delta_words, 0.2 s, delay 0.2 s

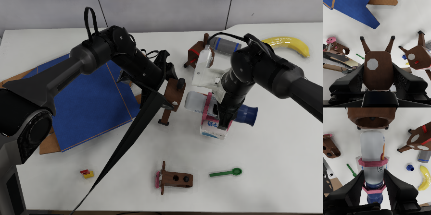R 110 707 304, -12 99 3, 29 1 96, 48. L -13 713 343, 55 82 -16, 29 0 96, 62. Camera 851, -5 92 40, 100 5 0

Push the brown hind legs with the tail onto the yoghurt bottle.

R close 43 L right 8 down 9 near 4 tipnear 1 close 41
